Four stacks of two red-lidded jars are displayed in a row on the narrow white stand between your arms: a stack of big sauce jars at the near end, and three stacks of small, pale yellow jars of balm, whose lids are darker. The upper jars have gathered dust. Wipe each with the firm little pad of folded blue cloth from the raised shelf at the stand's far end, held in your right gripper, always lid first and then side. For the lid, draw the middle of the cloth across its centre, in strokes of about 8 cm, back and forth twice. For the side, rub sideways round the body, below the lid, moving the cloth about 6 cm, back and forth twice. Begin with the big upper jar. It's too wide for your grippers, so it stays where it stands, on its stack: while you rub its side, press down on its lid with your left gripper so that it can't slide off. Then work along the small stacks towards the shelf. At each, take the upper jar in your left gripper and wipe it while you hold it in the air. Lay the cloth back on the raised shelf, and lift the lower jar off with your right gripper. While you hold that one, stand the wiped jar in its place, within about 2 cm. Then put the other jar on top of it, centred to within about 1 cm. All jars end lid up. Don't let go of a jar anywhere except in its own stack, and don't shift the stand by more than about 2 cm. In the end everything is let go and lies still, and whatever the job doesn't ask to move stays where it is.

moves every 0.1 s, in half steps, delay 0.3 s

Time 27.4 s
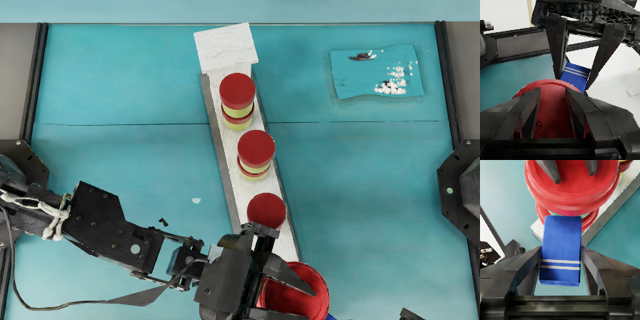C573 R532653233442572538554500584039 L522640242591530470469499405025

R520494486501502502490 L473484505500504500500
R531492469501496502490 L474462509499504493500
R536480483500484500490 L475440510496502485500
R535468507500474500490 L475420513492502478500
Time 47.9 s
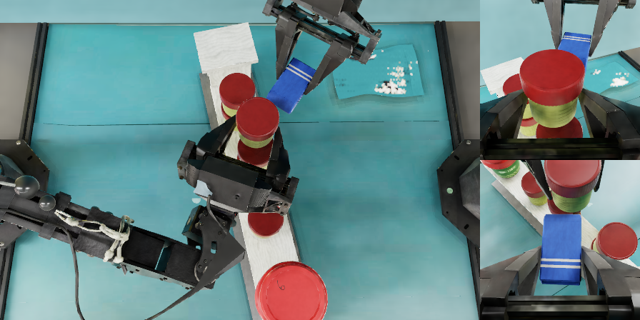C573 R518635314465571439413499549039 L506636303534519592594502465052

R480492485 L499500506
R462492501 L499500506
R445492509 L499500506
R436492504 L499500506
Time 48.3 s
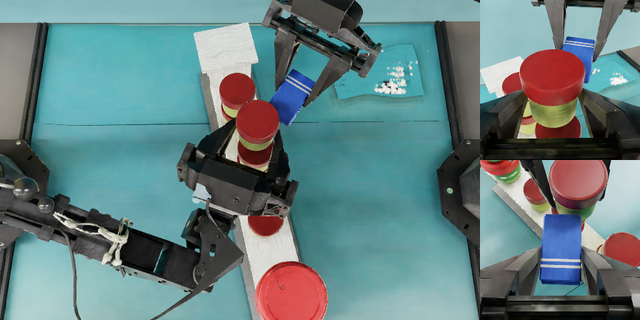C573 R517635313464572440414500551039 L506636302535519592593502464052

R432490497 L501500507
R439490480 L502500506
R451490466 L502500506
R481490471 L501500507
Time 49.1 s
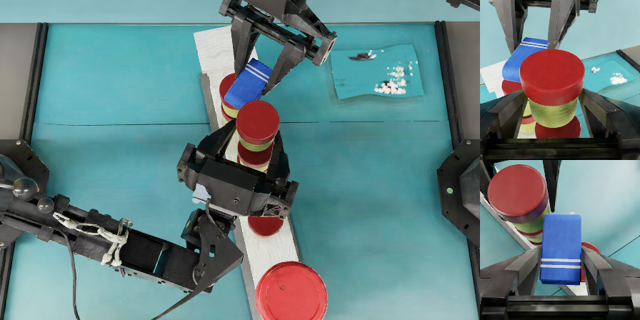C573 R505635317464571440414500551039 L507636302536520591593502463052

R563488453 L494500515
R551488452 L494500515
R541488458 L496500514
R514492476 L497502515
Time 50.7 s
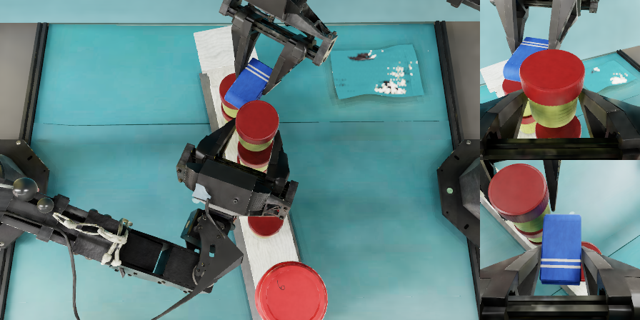C573 R504635317464572440414499551039 L506636302535520592593502464052

R564486452501494502490 L496500511
R552488449500494503490 L496500514
R541490456 L497502513
R523492496498498501490 L499502511
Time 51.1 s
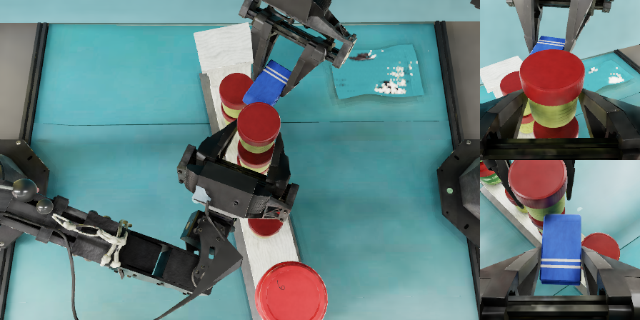C573 R514636315464572440414500551039 L507636301536519591593502463052

R511494535 L499502511
R505494537498502501490 L499502511
R484502552498518501490 L495502491500506500490
R463506562500530503490 L491504471500516500490
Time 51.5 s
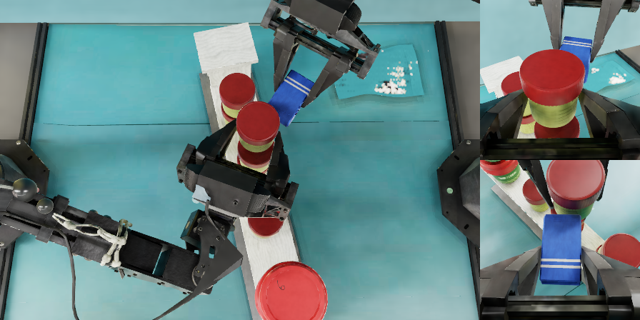C573 R518635313465572440413499550039 L506636303535519592593502464052

R467506551500526500490 L492504468500518500490
R464504551500530500490 L485506447501530502490
R457506551501536502490 L477510431501540502490
R448508559500540503490 L471512418501548502490
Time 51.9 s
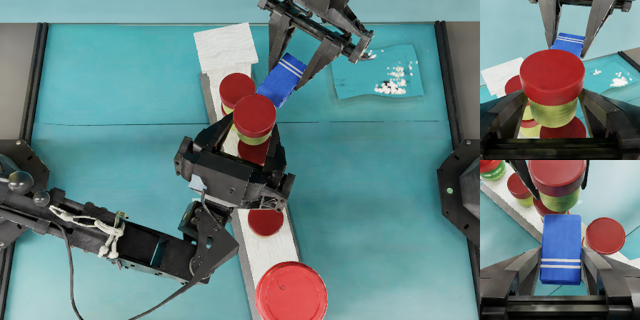C573 R514637322457571445421500561039 L505636303539520590592501460052

R447506562500542503490 L470514413503552503490
R449506563500542503490 L468516417503552503490
R449506563501542502490 L469518419503550503490
R450512562501542502490 L468520420503550503490
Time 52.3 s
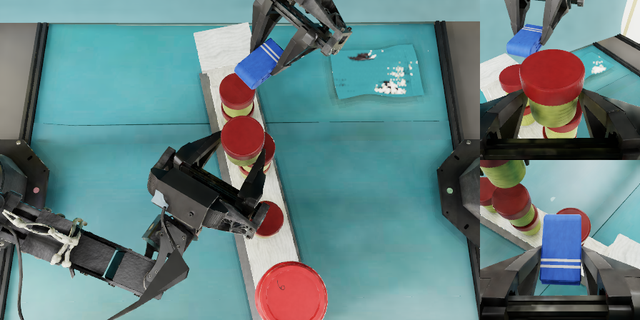C573 R505639330446571456437500577039 L500637292561520577578500438052

R450516562503542503490 L466522419503550503490
R459532557503544503490 L469528425504550505490
R466548549504546502490 L471534431504548505490
R483540530503532500490 L481532448504534505490
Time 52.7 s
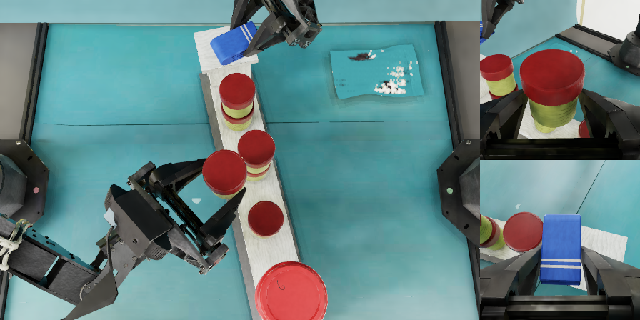C573 R497643341436571471459500591039 L494638280580519557558499419052

R494554518502524499490 L488546463504532505490
R499566514500524500490 L493564472505534503490
R502566514499522498490 L495566481504530505490
R502550506499512498490 L497576490505530506490
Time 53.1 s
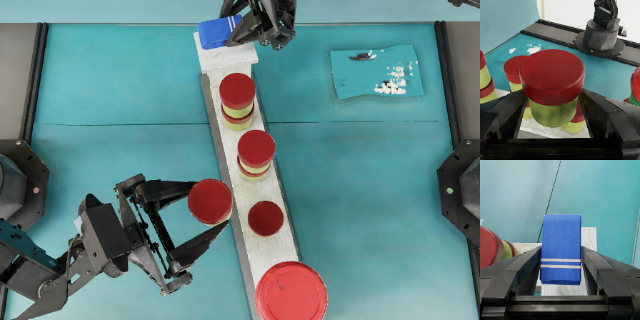C573 R493651347431571486478498597039 L492642273590519539540498408052

R503534500 L497588490508534506490
R502520499500502500527 L497604490509532508490
R502510499500502500527 L495612491508526509490
R502502499500500500519 L495596491508516509490
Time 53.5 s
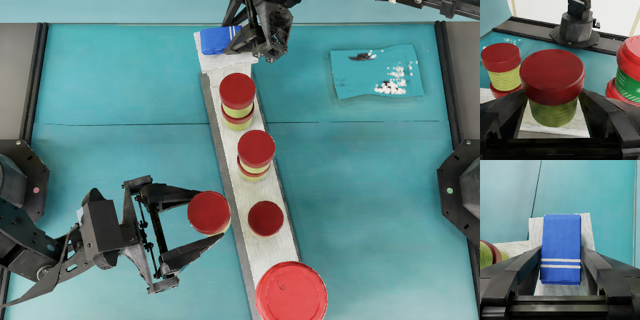C573 R493659349430571490485499599042 L491651272596517522523496403052

R502502496 L495580494508508506490
R522478498 L492556494505504506490
R541454500 L492540496505502506490
R543448501 L492532499504500507490
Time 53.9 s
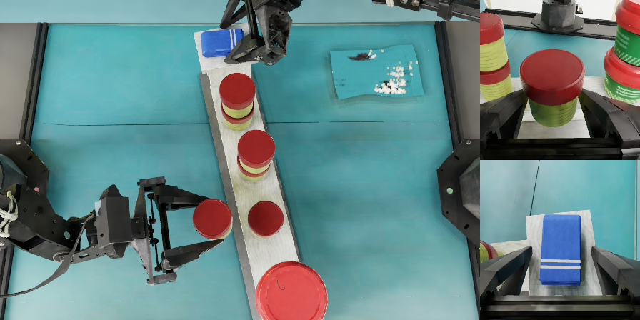C573 R493660349430571490485499599064 L492661272597518514515498401052

R554448497 L492530499504500507490
R567460483 L492530499504500507490
R578460472 L492530499504500507490
R557468481 L492530499504500507490
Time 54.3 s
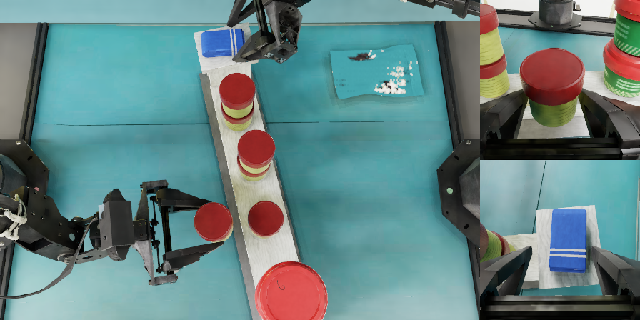C573 R498655347431571489484500599064 L492662271598517513514498401052

R540484464 L492530499504500507490
R534500443 L492530499504500507490
R529500432502502499500 L492530499504500507490
R524502423 L492522499504500505490
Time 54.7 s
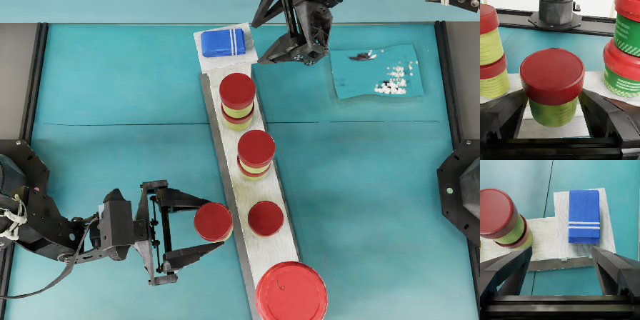C573 R509651341431571490485500599064 L492663271598518513514499401052

R523504421 L495512497
R523508424 L497506497
R524510423 L496504495
R526512421502502496500 L496504495
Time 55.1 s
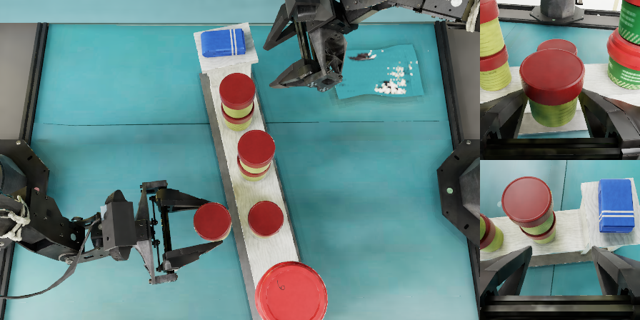C573 R512651329431572490485500599064 L491666272597520514514500401052

R524512426 L496504495
R523512424 L498504494
R526514424 L498504494
R524514428 L499504496
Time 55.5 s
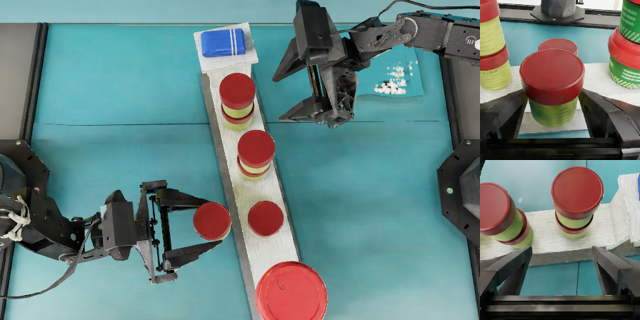C573 R516653316432572490486500599064 L491666272597520514515500401052

R522514427 L499504496
R524516426503500497500 L497502497
R524516428 L499502496
R522516430 L499502496
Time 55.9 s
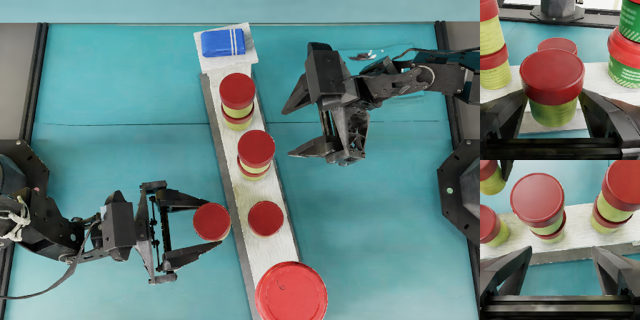C573 R519654300432573491487500599064 L491666272597520514514500401052

R522516427505500496500 L499502496
R521516428505498496500 L499502496
R511526441506496498500 L499502496
R500532459506496501500
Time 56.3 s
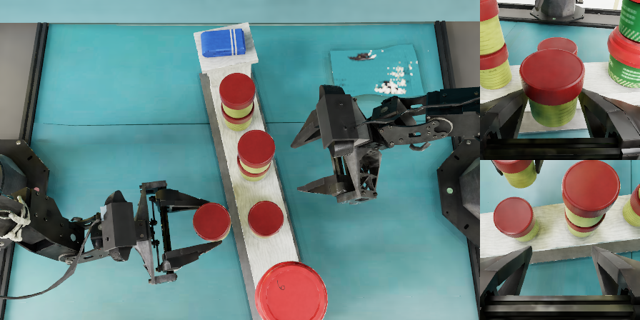C573 R523656287433574491488502599064 L491666272597520514514500401052

R494536471
R495534478
R496530483
R498528486
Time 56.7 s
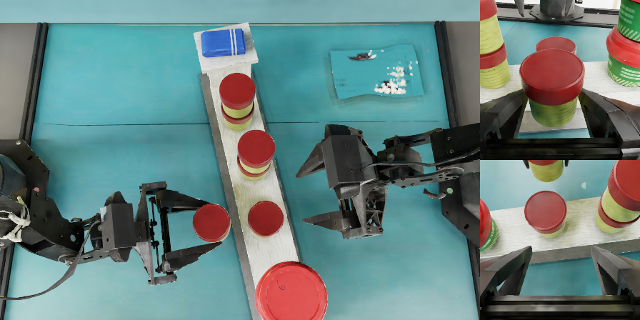C573 R523659279433574491487501599064 L491666271597520514514500401052

R498524488
R500522490
R498522491
R496524495
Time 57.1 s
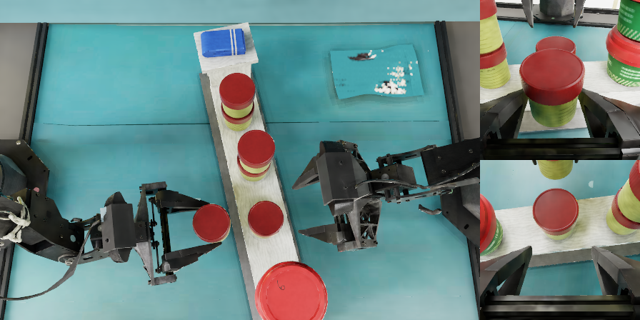C573 R522662276433574491487501599064 L491666271597520514514500401052

R496522498
R499516498
R502514499
R503510500
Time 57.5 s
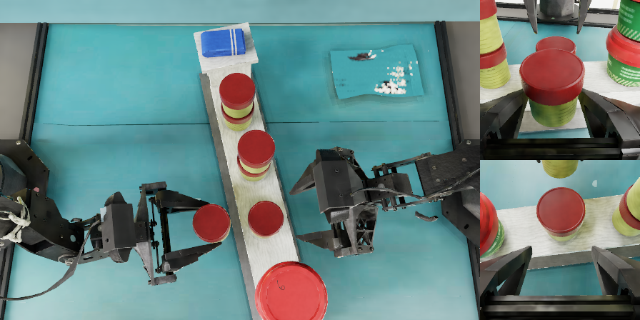C573 R521665275433574491487500599064 L491666271597520514514500401052

R503512500
R503512500
R503510500
R503510500
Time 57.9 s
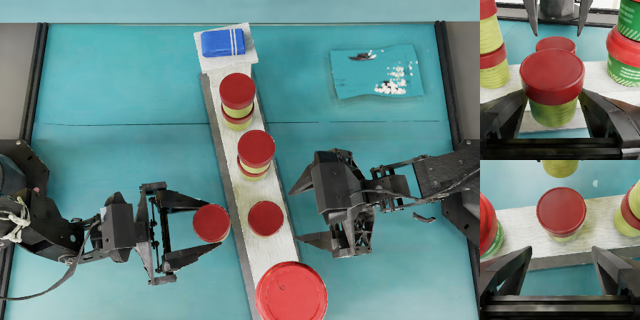C573 R521665275433574491487500599064 L491666271597520514514500401052

R503510500
R503510500
R503510500
R503508500
R501506502
R501504502
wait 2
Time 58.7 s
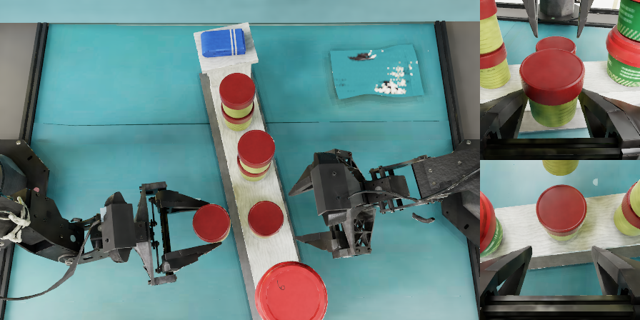C573 R521666275433574491487500599064 L491666271597520514514500401052

hold
R489502499
R477504498
R459500495
R442492493
R438490494
R440488493
R445488496
